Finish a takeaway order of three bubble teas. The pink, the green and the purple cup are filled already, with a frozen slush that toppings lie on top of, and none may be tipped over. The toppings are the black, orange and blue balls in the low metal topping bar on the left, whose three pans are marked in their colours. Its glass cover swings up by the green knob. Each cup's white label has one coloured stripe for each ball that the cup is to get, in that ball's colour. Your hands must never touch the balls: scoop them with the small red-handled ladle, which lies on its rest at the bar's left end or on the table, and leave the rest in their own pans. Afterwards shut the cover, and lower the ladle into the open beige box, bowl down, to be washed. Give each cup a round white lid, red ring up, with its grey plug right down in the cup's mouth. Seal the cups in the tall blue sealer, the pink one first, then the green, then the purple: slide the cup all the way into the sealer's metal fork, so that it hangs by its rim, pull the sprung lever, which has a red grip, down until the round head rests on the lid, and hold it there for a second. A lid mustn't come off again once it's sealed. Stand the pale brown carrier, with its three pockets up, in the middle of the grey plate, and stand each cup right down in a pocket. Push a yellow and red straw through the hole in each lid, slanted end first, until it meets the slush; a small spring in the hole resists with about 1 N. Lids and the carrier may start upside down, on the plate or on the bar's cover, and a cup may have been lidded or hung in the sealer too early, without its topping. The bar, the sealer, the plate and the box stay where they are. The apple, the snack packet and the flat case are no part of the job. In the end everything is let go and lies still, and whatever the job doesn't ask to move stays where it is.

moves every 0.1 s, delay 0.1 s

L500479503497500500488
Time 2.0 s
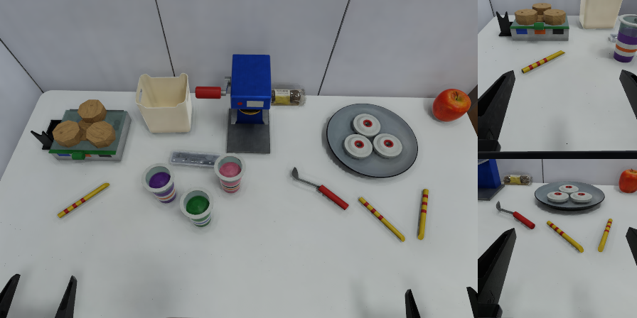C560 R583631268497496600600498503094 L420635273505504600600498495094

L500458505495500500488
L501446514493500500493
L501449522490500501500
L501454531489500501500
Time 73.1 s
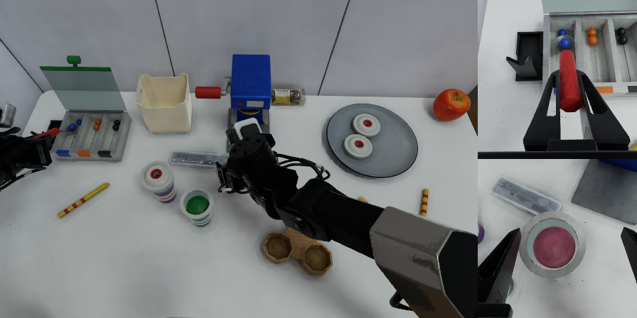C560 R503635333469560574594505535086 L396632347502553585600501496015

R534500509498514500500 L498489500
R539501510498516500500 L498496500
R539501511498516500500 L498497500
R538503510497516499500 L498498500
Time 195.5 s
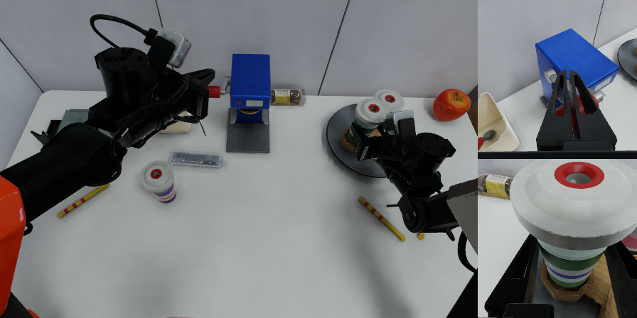C560 R574641360477522595597500524052 L491597354557526578581500441003

R498510498
R498509499
R498509499
R498510498
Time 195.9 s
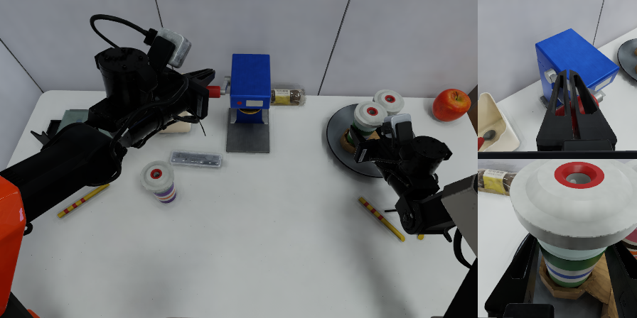C560 R574644360477523595597500523052 L491597354557526578581500441003

R498510498
R498509498
R498510498
R498510498
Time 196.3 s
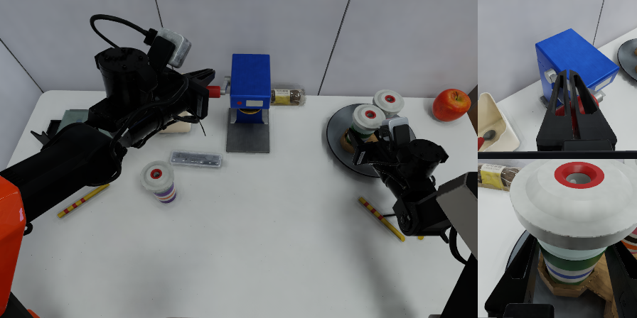C560 R574646360477522595597500523052 L491597354557526578581500441003

R498510498
R498510498
R498510498
R498509498
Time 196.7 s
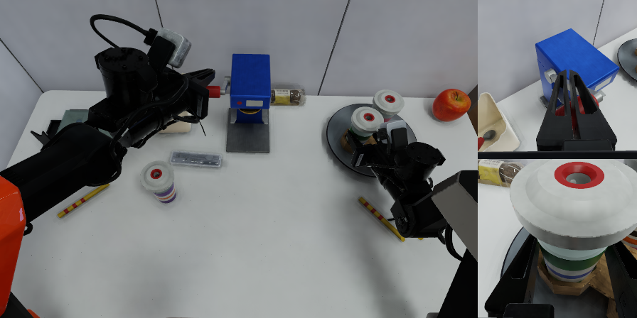C560 R574648360477522595597500523052 L491597354557526578581500441003

R498510498
R498513497
R498513497
R498512497497499500490
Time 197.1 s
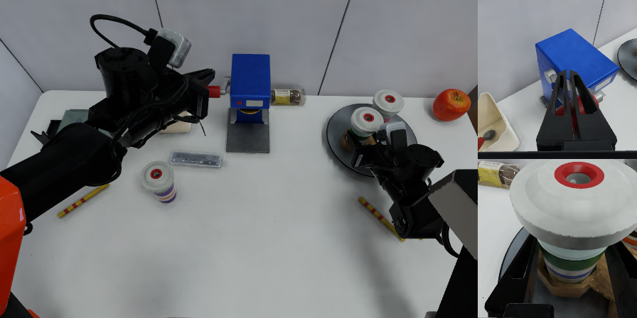C560 R574648360477519595597499523052 L491597354557526578581500441003

R498512497496499500490
R499512497496500500490
R498511497496500501490
R498511497496500500490
R499512497496500500490
R499510497496500500490
R500500500500500500490
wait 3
R500501500500500500514
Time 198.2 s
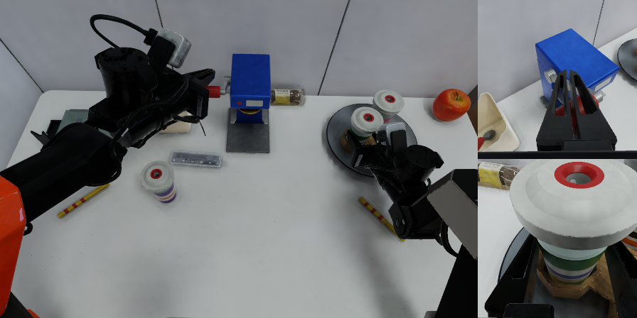C560 R574648360477519595597499523052 L491597354557526578581500441003

R500501500500500500511
R500500500500500500508
R500496500
R500495500
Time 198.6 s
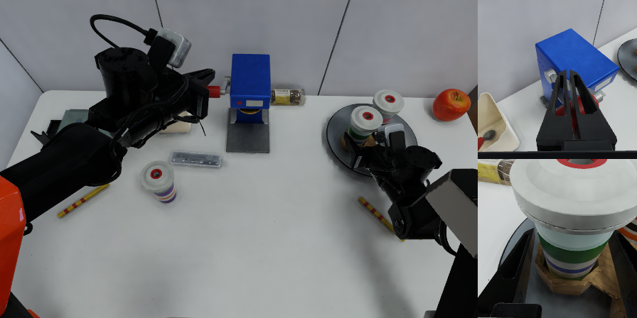C560 R574650360477521595597499523062 L491597354557526578581500441003

R500497500
R504495492
R507491483
R509486478
R510483477
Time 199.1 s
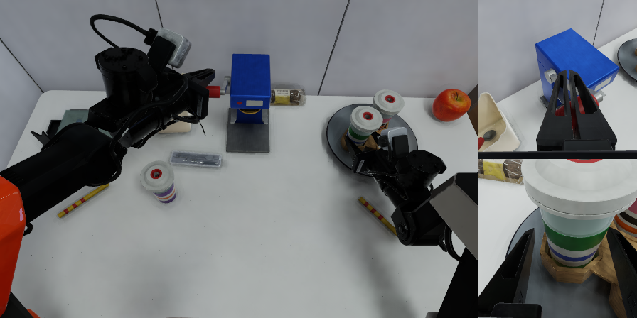C560 R574648356476521595597500524062 L491597354557526578581500441003

R508482480
R507483482
R491490485500500500516
R476496487500499500516
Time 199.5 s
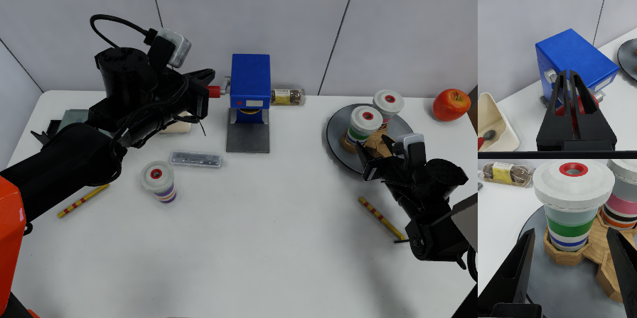C560 R576641348478520595597499523069 L491597354557526578581500441003

R464499486500496500508
R463500486500496500500
R464498486500496500500
R464498485500496500500
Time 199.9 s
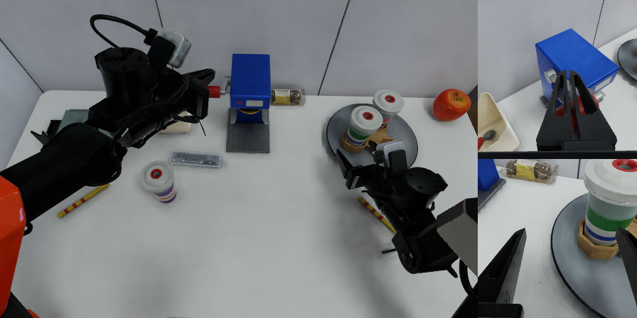C560 R562642343474521594596499527077 L491597354557526578581500441003

R464498485500496500500
R463499485500496500500
R463498486501496500500
R464499486500496500500
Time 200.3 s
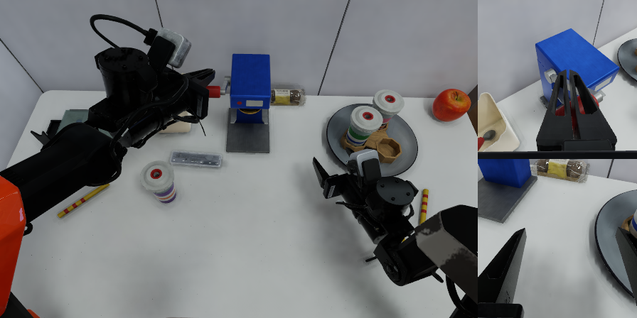C560 R549642338470521593595499531077 L491597354557526578581500441003

R464499486500496501500
R464498486500496501500
R463498486501496500500
R463498487501496500500
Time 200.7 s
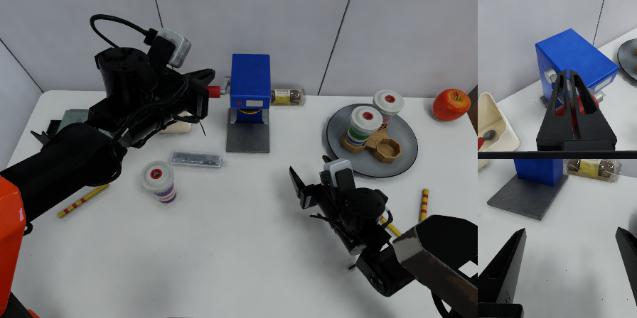C560 R535642332466521592594499535077 L491597354557526578581500441003

R462498487500496501500
R463500487500497500500
R463499487500496500500
R462499486500496501500
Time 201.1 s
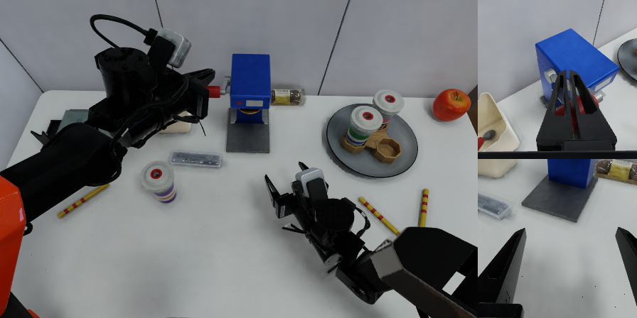C560 R521641327462521590592499539077 L491597354557526578581500441003

R463499487500496501500
R462500486500496500500
R463499487500496500500
R462498486500495500500
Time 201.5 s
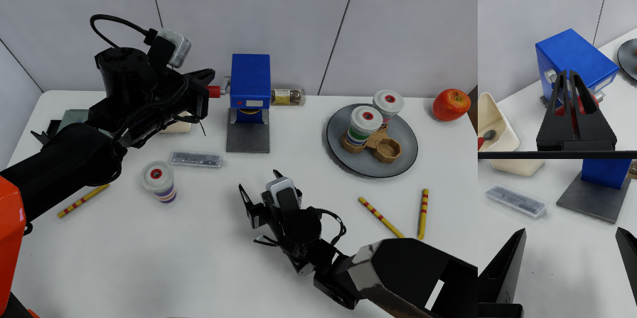C560 R507641322458521588590499543077 L491597354557526578581500441003

R463499487500495501500
R463499487500494501500
R464500487500494500500
R464499487500494500500
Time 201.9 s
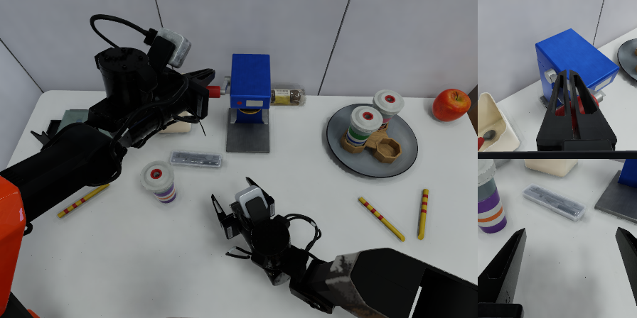C560 R494641317452522585587499550077 L491597354557526578581500441003

R463499486500493501500
R464499487500493501500
R477499492500496500500
R480499493500496500500
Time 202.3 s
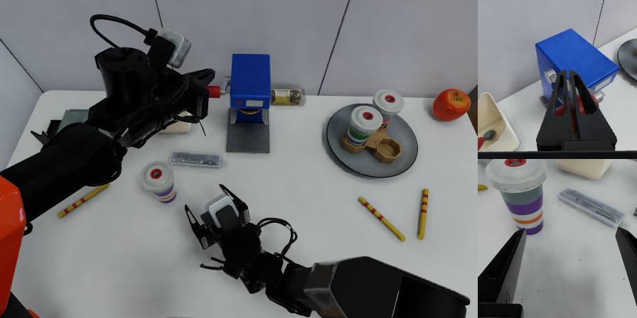C560 R483641313446522581583500556077 L491597354557526578581500441003

R480499493500496501500
R480500493500496501500
R484500494500497500500
R487500498
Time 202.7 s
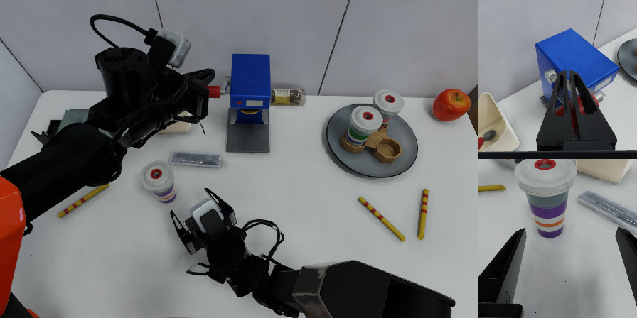C560 R475641310442522578580500560077 L491597354557526578581500441003

R488501501
R490503502500499500500
R491503502
R492502502500499500500
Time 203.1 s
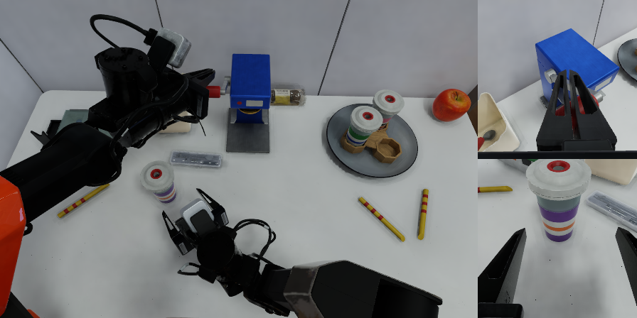C560 R472642311441522578580500561077 L491597354557526578581500441003

R491501502
R492501502500499501500
R495501501
R498500500
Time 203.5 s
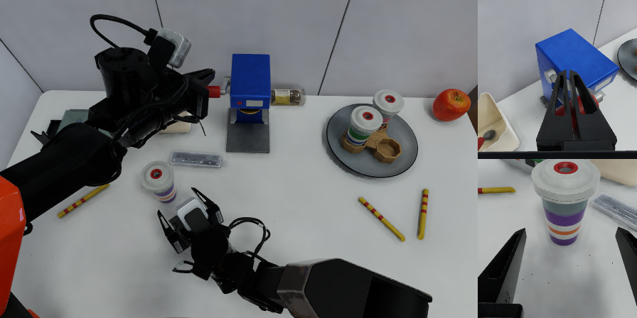C560 R470643311440522577579500561077 L491597354557526578581500441003

hold
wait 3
R494506508
R488513516
R485519522
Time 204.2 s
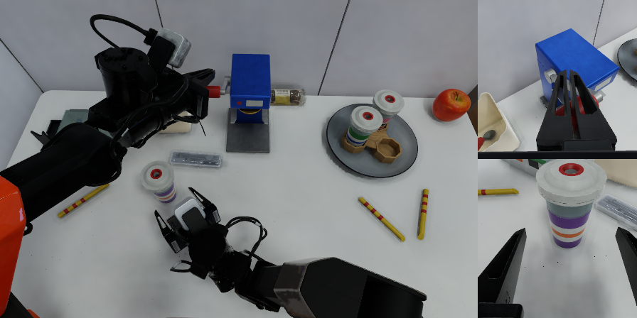C560 R466644313439521576578501563077 L491597354557526578581500441003

R485520526
R484514525
R484509524
R489505518
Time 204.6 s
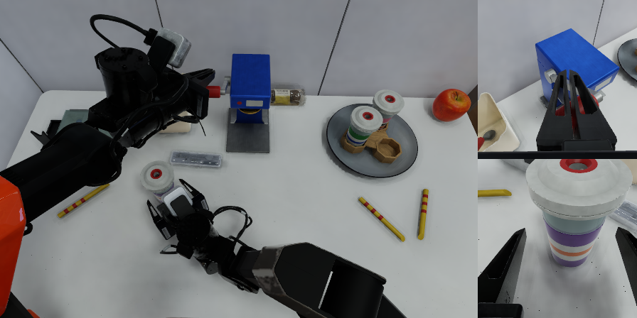C560 R459650322439522576578501562077 L491597354557526578581500441003

R493504513
R497503507
R500502504
R502501503500500499460
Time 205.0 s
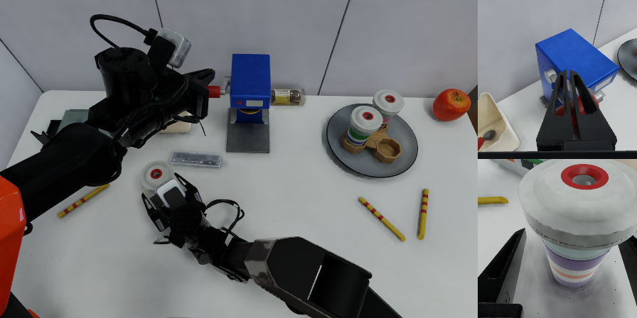C560 R457651324439521576578501562077 L491597354557526578581500441003

R502501503500500499460
R502501503500500499460
R502501502500500500460
R502501502500500500460
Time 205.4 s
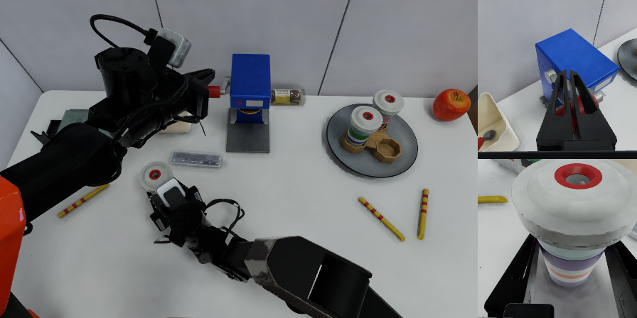C560 R457651325439522576578500563052 L491597354557526578581500441003

R502501502500501500460
R501483502
R501465501
R501470501
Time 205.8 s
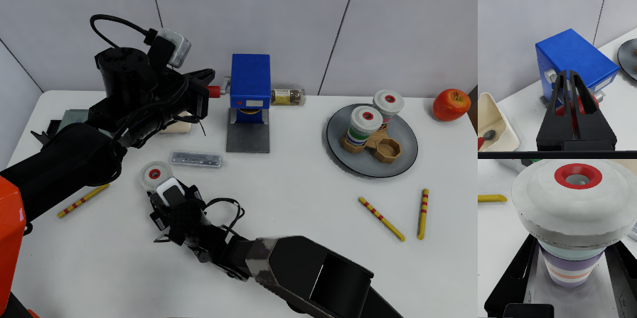C560 R458650325440527575578498563052 L491597354557526578581500441003

R499474501502500504490
R498485501502500503490
R499490500
R498489500501500503490
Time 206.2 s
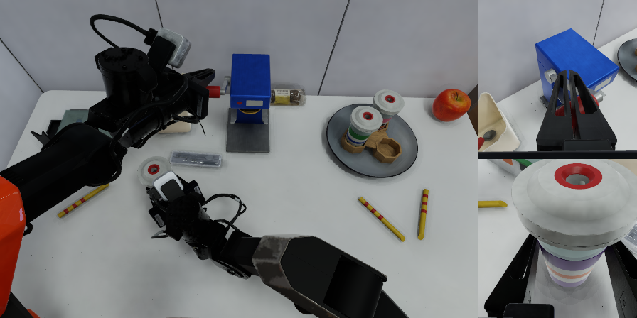C560 R458647325440526576578499562052 L491597354557526578581500441003

R498489500501500503490
R498490500
R499492500
R499495500
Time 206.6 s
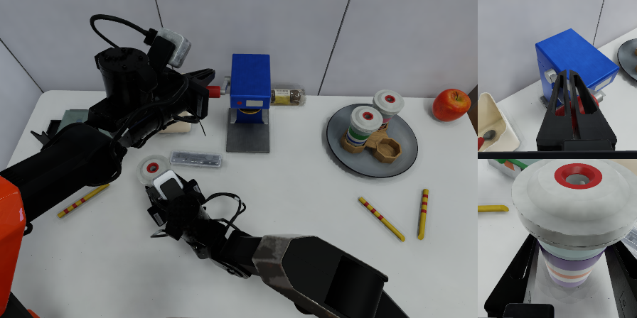C560 R458644325439524576578499562052 L491597354557526578581500441003

R499498500
hold
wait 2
R511500504500502500490
R522500509500504500490
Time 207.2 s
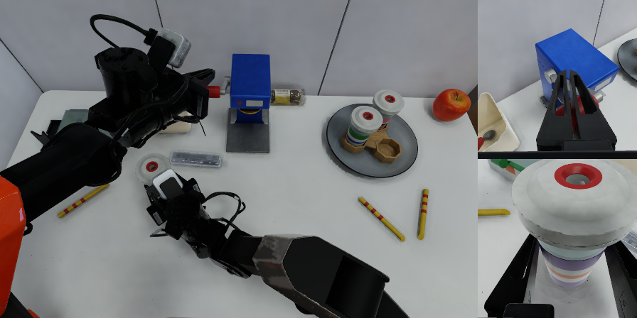C560 R458644325439523576578500562052 L491597354557526578581500441003

R532501514500506500490
R535501516500506500490
R535502515500506499490
R534502514500506499490
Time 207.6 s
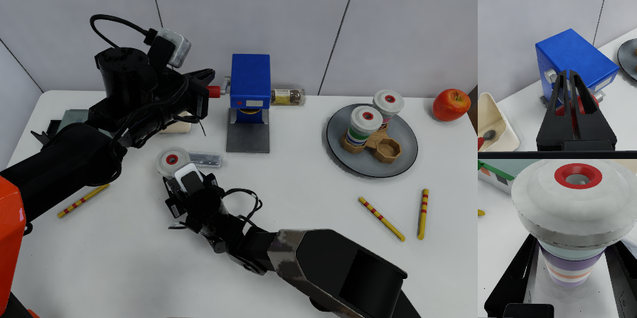C560 R471643330445522581583500556052 L491597354557526578581500441003

R533502514499506500490
R534502514499506500490
R534502514500507499490
R534502514500507499490
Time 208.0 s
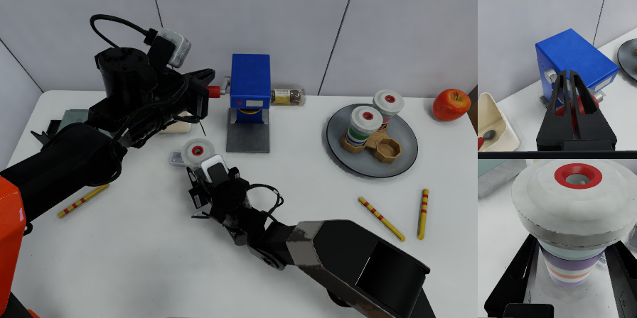C560 R483643335452522585587500549052 L491597354557526578581500441003

R534503513500508500490
R535503514500509500490
R534504513499510499490
R533504513499511500490
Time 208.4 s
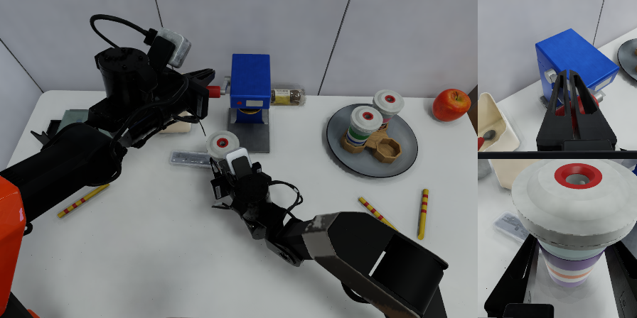C560 R496644341462522590592500539052 L491597354557526578581500441003

R521503508500507500490
R517504509500506499490
R517504510499507499490
R518504511499507500490
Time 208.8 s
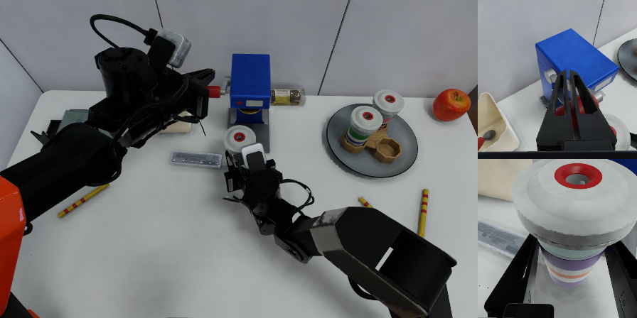C560 R503644344472522593596500529052 L491597354557526578581500441003

R513504509500505500490
R507503509
R503504509
R502504510
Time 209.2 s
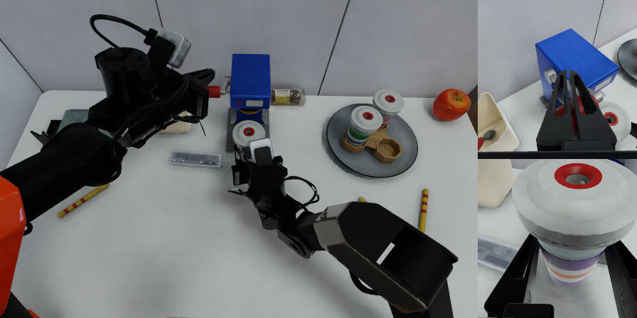C560 R507644347476521595597501525052 L491597354557526578581500441003

R502504509
R502504508
R502504508
R502504507
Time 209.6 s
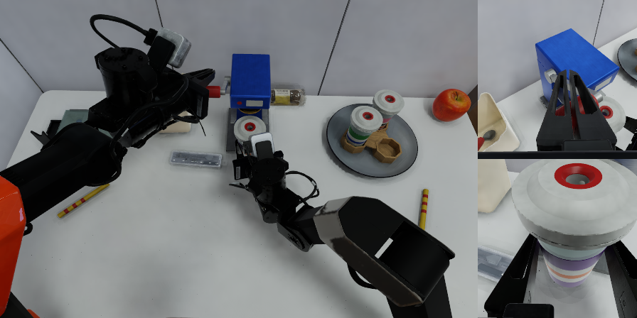C560 R507644351476521595597501524052 L491597354557526578581500441003

R501504505
R501505502
R501505501
R501504501
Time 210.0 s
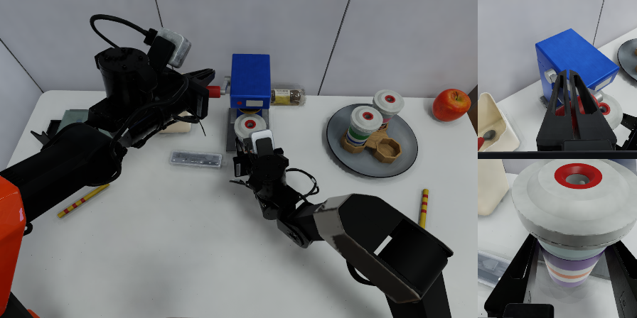C560 R507644352476521595597501524052 L491597354557526578581500441003

R501504501
R501504500
R501503500
R501502500
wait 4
R500501503499501500490
R500501506
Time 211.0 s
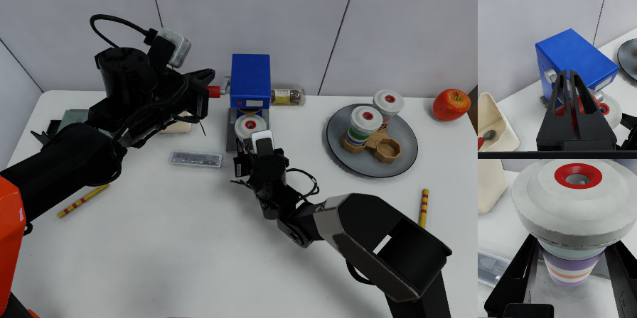C560 R508645352476522595597500524052 L491597354557526578581500441003

R499499508
R500497509
R500497506
R500497506
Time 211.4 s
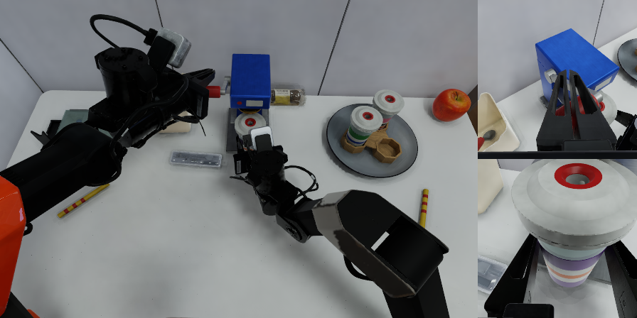C560 R508645354477523595597500524052 L491597354557526578581500441003

R499498507
R499498507
R500498507
R499497508
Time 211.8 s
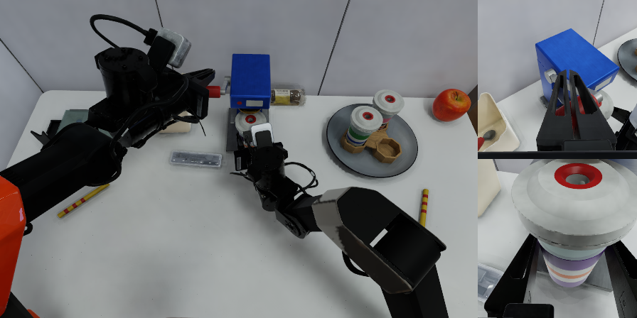C560 R508646357477523595597500523052 L491597354557526578581500441003

R500497507
R500498507
R500498507
R500497507
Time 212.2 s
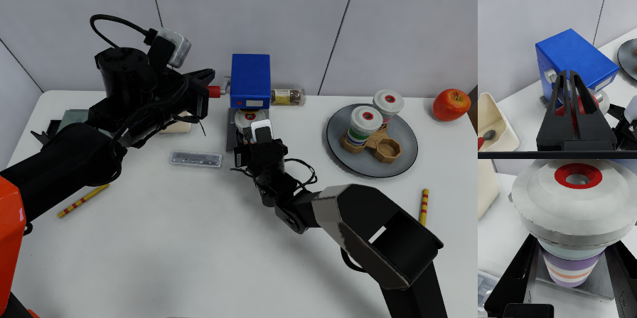C560 R507646359476523594597501524052 L491597354557526578581500441003

R500497508
R501497509
R501497507
R501498507
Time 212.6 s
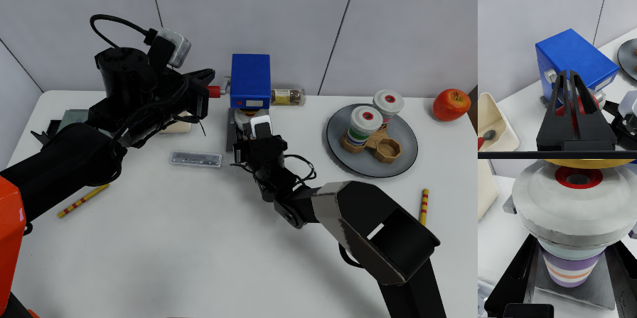C560 R507645361476523594597501524052 L491597354557526578581500441003

R501497508
R501497508
R501497508
R501497509
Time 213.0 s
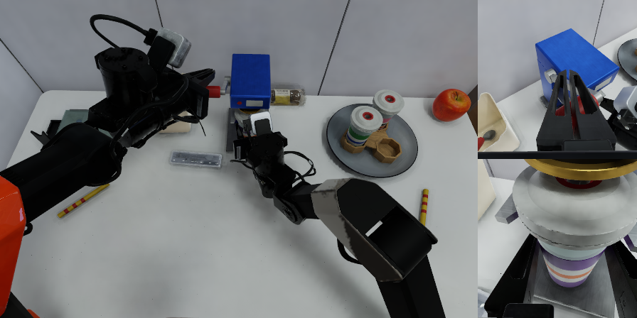C560 R507645363476523594597501524052 L491597354557526578581500441003

R501497506
R501497505
R501497506
R501497505
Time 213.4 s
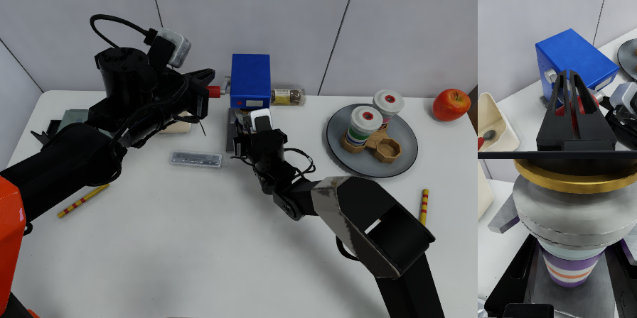C560 R507645365476523594597501524052 L491597354557526578581500441003

R501498503
R500500500500500500490
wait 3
R499503500 L501511498
R498507499501501500490 L502521496
R498506499501501500514 L502527492
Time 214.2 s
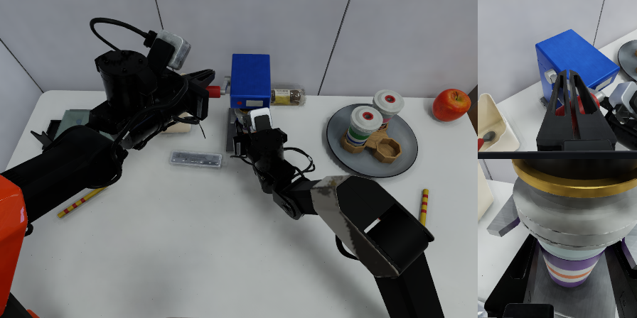C560 R507646365476522595597501524052 L491598353557525578581500441003

R498505498500500500513 L502526489
R498504498500500500510 L501519491
R499505498 L501519493
R500506499 L501518494
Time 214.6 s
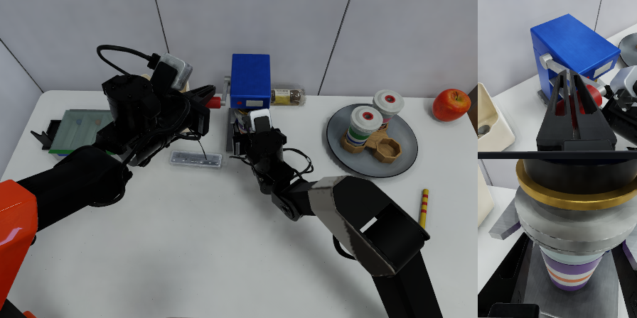C560 R507645366477519595597501523063 L491604351557523579581501441003

R500507498 L501518495497500501500
R499505499 L501517496497500501500
R500504499 L501515497
R500502499 L501514498
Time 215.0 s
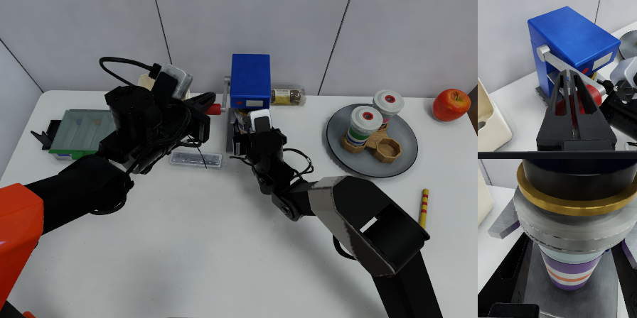C560 R507645366477520595597501523063 L491608349557523579581501441003

L501514498
L501515498
L501516498497500501500
L501517499497500501500
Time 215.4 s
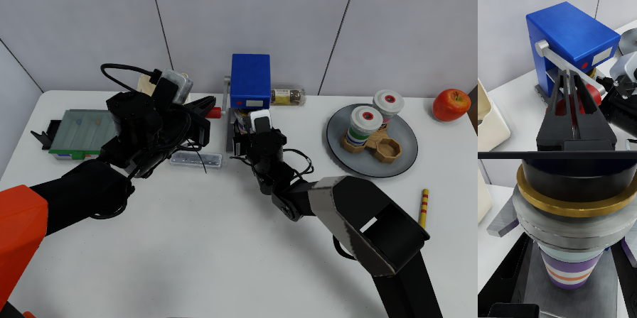C560 R507645366477520595597501523063 L491610349557523579581500441003

L501518499497500502500
L502518499497500502500
L502515499497500502500
L501512500497500502500
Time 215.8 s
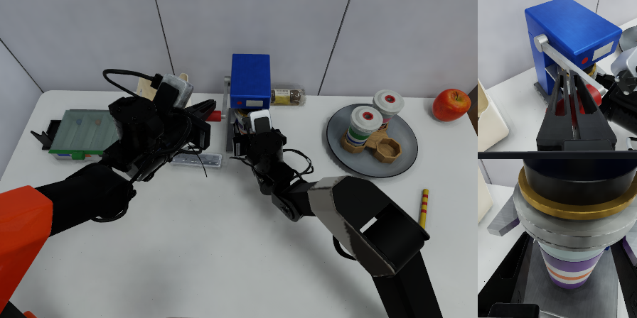C560 R507645365477520595597501523063 L491612349557523579581500441003

L501511499
L502511499
L502511500
L501510500
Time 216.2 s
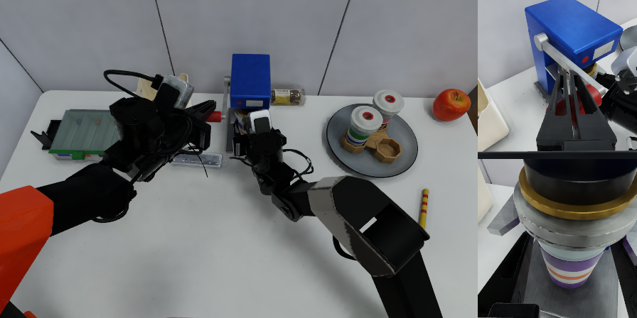C560 R507646365477520595597501523063 L491612349557523579581500442003

L501510500
L501509499
L501509499
L501509499
L501508499
L501508499
L501509499
L501509499
L501509499
L501509499
L501509499
L501509499
L500498503
L499486506
L498475509
